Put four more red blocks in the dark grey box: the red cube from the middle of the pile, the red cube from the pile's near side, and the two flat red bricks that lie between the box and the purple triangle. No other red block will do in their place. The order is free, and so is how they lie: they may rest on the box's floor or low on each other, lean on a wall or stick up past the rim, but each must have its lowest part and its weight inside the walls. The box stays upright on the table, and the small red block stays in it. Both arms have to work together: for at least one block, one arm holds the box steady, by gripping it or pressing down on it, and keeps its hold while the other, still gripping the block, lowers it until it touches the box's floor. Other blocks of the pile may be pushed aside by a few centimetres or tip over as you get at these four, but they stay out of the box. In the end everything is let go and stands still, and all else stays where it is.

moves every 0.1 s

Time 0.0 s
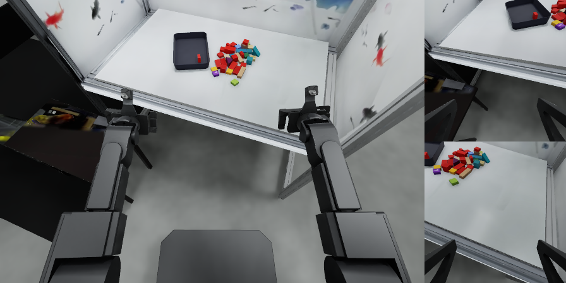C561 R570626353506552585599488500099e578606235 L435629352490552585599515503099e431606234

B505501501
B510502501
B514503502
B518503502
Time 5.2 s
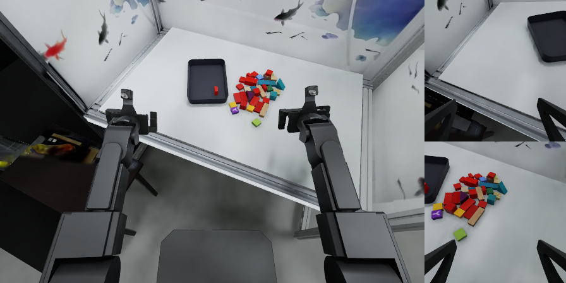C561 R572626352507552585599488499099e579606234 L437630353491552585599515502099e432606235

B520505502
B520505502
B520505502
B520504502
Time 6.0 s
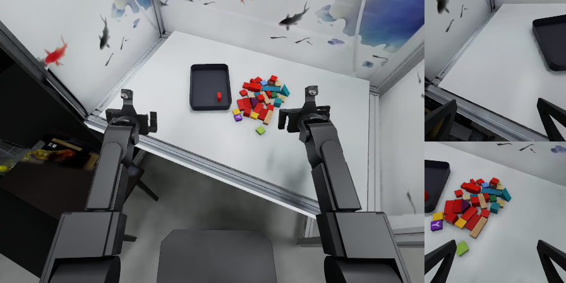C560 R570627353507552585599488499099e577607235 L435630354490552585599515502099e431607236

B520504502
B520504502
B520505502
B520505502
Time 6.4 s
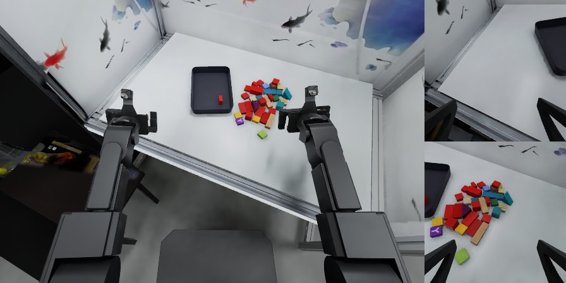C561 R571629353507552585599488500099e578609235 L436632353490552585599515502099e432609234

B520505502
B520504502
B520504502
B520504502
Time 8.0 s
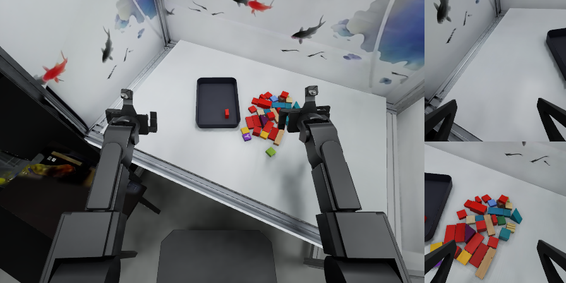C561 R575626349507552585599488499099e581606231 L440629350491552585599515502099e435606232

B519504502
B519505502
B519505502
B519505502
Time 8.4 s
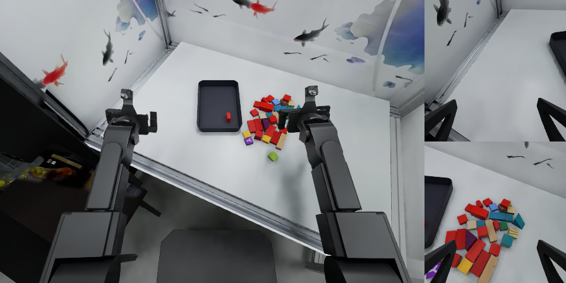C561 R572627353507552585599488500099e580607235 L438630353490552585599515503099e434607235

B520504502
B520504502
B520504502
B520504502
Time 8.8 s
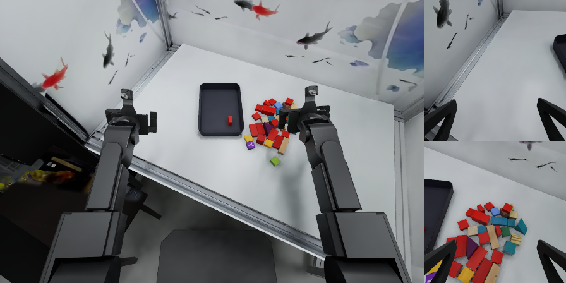C561 R572627353507552585599488499099e579607235 L437630353490552585599515502099e432607235

B520504502
B520504502
B520505502
B520505502
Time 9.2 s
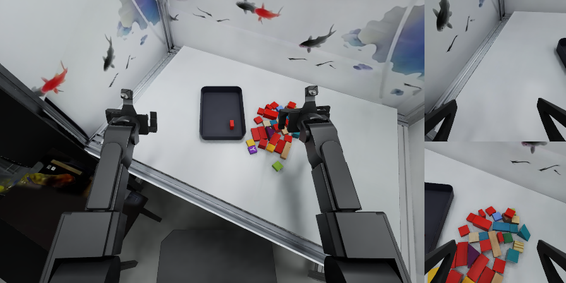C560 R570627352506552585599488500099e578607234 L435630351490552585599515503099e431607233

B520505502
B520504502
B519504502
B519504502
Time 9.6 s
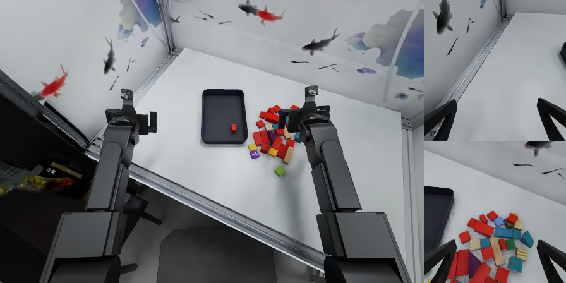C560 R571628350506552585599488500099e579608232 L436631350490552585599515503099e432608232

B519504502
B520504502
B520504502
B520504502
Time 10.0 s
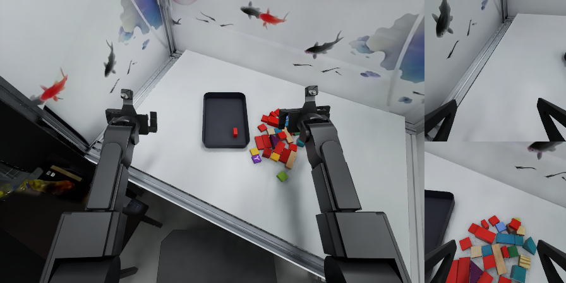C560 R576628352507552585599488499099e583608234 L441631353491552585599515502099e436608234

B520505502
B520505502
B520505502
B520504502
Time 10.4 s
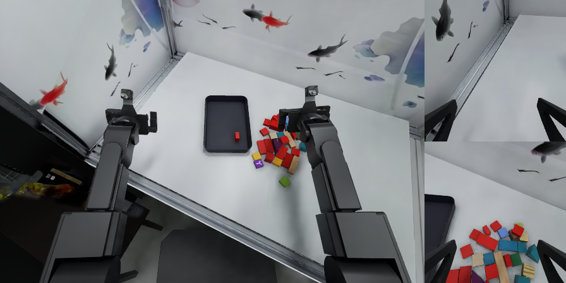C560 R567626355505552585599488501099e576606237 L432630352489552585599515504099e430606234

B520504502
B519504502
B519504501
B519504502
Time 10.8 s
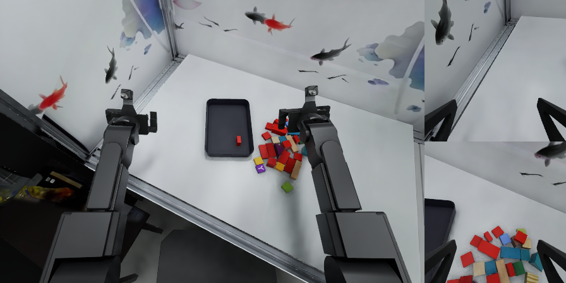C561 R572624349507552585599488499099e579604231 L437627350491552585599515502099e433604232

B520504502
B520504502
B520504502
B520505502
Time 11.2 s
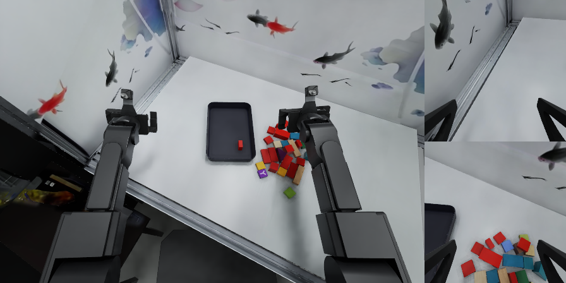C561 R569627352507552585599488499099e576607234 L434630352491552585599515502099e429607234

B520505502
B520505502
B520504502
B520504502
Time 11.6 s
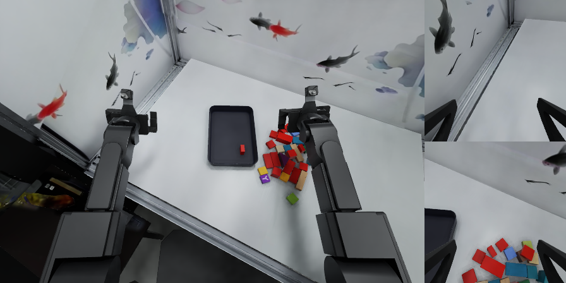C561 R572626352506552585599488500099e580606234 L437629351490552585599515503099e433606233

B520504502
B519504502
B519504502
B519504502
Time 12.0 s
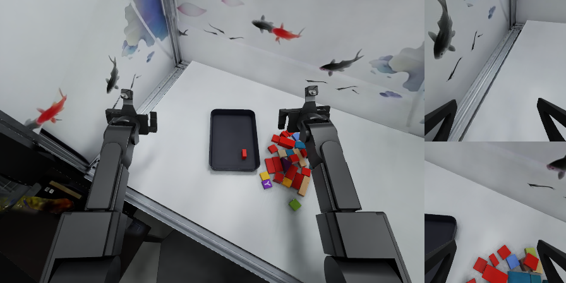C560 R571627355506552585599488500099e579607237 L437630354490552585599515503099e433606236

B520504502
B520505502
B520505502
B520505502
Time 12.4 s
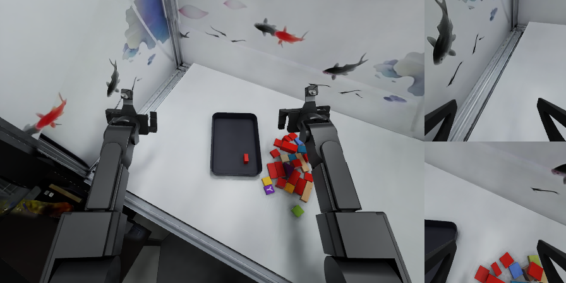C561 R573626352506552585599488500099e581605234 L438629351490552585599515503099e435605233

B515503501
B510502501
B505501500
hold
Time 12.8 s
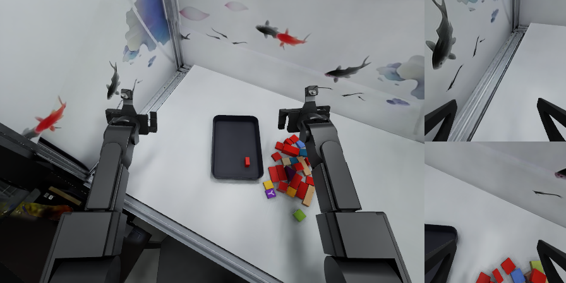C561 R570626352507552585599488499099e578606234 L436629352490552585599515502099e431605234

hold
hold
R499504491496496498460 L510503494498506501460
R497508483492493496460 L520506487497512502460
R500509476491491495462 L526507481497516502460
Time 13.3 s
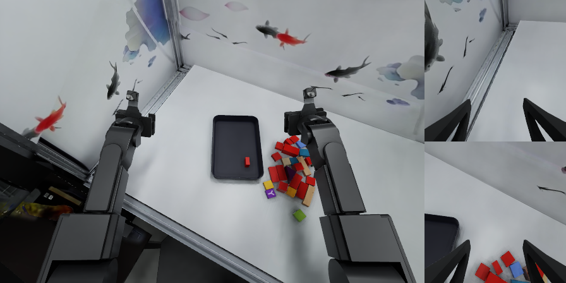C561 R570628348503558581599485506057e580605232 L441630349499554584598516491056e429605232

R498510473489489495482 L527509477495518503472
R497509473489489494500 L528508478495518503487
R497507475490489494500 L529505480497518503500
R495509474490489495500 L530506479496518503500
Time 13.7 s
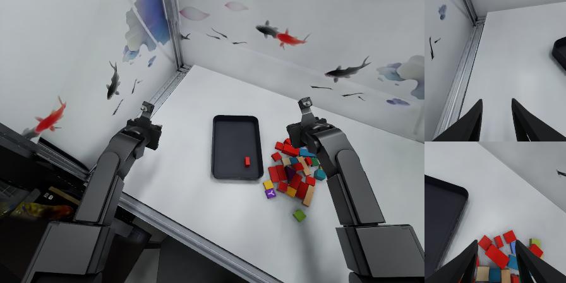C561 R568632339497569572596481522045e587603228 L451634342516560579593518468035e423603229

R496510474490489494500 L531508477495518503500
R496510473489489494500 L530508478496518503500
R496509474489489495500 L530507478496519502500
R497509474490489495500 L529508478495519502500
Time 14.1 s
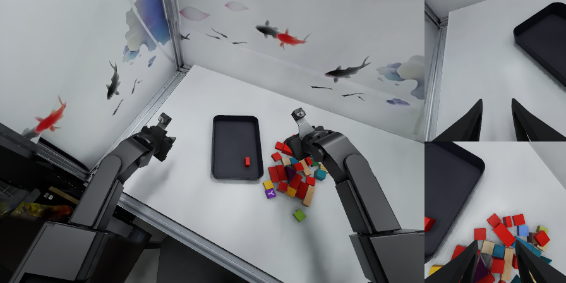C561 R566636327492582557589480541045e594600225 L465638332535567566578518440035e418601229

R497511474490489494500 L529508479496518503500
R496512472489489495500 L530507480496518503500
R496511473489489495500 L530505482496518503500
R498510473489489494500 L528504485497518502500
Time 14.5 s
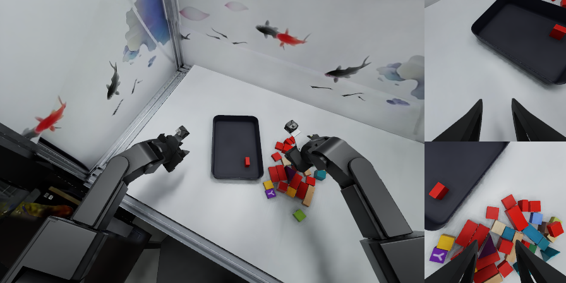C561 R565641317491590542580481557045e599597224 L478642323548572550559516421035e416600233

R497510473489489495500 L528506484496518502500
R496511473489489495500 L527509482495518503500
R496511472489489495500 L527512482495518503500
R497512473489489495500 L527512482495518503500
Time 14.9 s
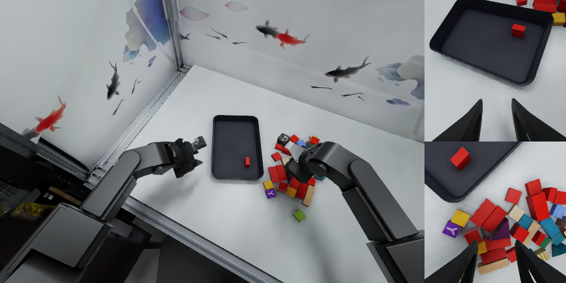C561 R563644308492596528570486570045e602596224 L489644315556576534538513408035e416599239

R498513473488489494500 L527511482494517503500
R498517477488489494500 L528512483495516503500
R499519484490491496500 L528512486496515502500
R502516491493494497500e509493514 L520510490496511502500
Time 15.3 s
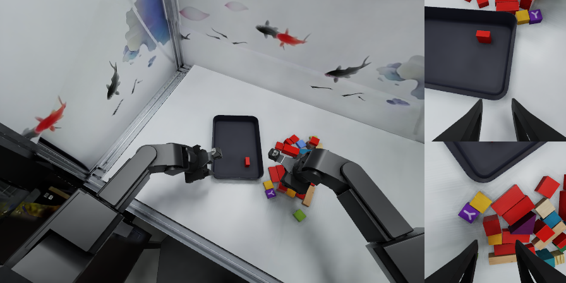C561 R561650298495599511557494582045e604594227 L500648307559580513513507401035e419598248

R505514496494495496500e510492517 L513512496497509502500
R506513498494495496500 L511512496498508502500
R503512500495496497500 L509513497498507503500
R502511499496497498500 L509510497498506501500
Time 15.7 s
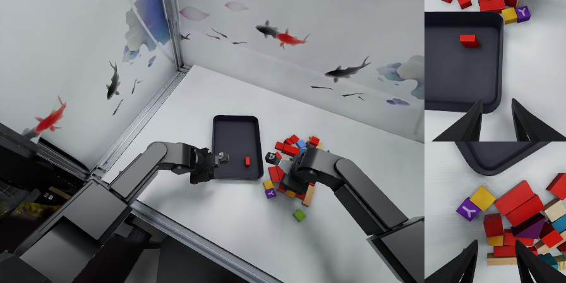C561 R562654297498600504552497586045e606593232 L504652305559581505502504400035e422598253

R501509498496498498500 L506509499498504501500
R501508499497499499500e505495511 L504508500499502502500
R499508501e506494511 L504509500500502502500
R504508500499498498500 L506508499
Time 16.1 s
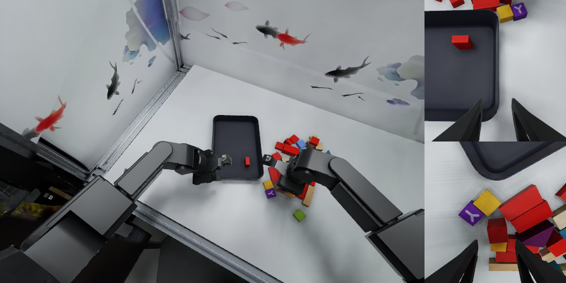C561 R560657297498600502550500587045e607592235 L506655304558582502498503400035e424598255

R507508500 L505508500499502501500
R504506500 L504506501
R504504500 L502504502
R503502501 L500502502
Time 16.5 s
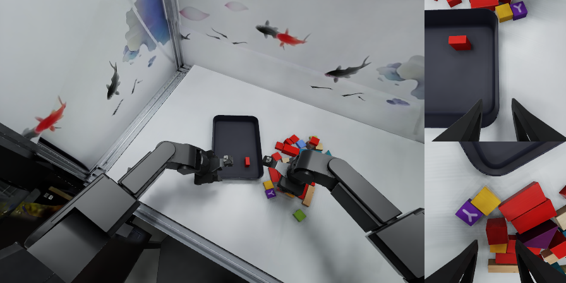C561 R561659297499600501550500587045e607592235 L507656304558582501497503400035e425598256

R503502501 L501502501
R503501501 L500502501
R503501501 L501502501
R502501501
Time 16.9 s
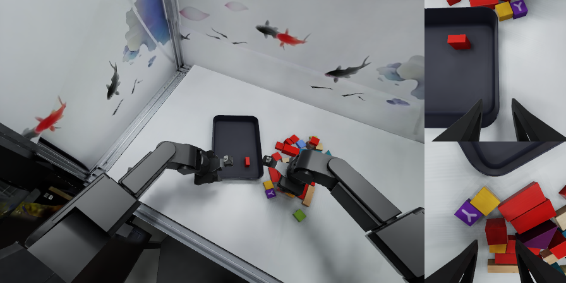C561 R561659297499600501550500587045e607592236 L507657304557582501497503400035e425598256

R502501500
hold
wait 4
R500502500500496500500 L502502500501500500500
R500504501500492500500 L504504499502500500500
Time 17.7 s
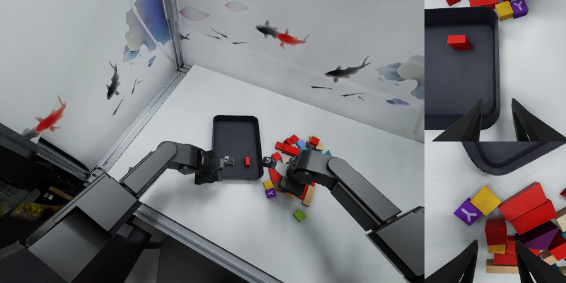C561 R561659297499600501548500588045e607591236 L507657305557582501496504400035e425598257

R501505501499492499500 L505505498502500499500
R501505501500496499500 L505506497502500499500
R500505500500498500500 L503508495501500500500
R499506498499497500500 L504508495501501500500
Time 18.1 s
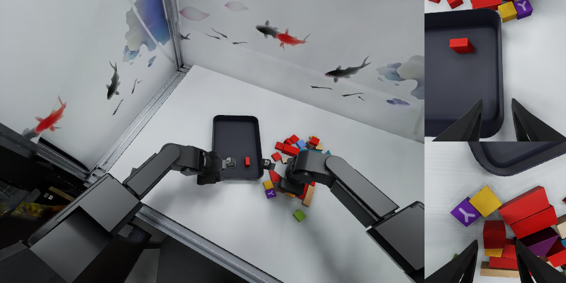C561 R562661297500600501540499592045e608590239 L509658305558582505496508400035e426598257

R499506499e503497507 L504508495502501500500
R499504500500498500500e503497506 L504507495
R500504499 L504507495
R499506499 L504509495
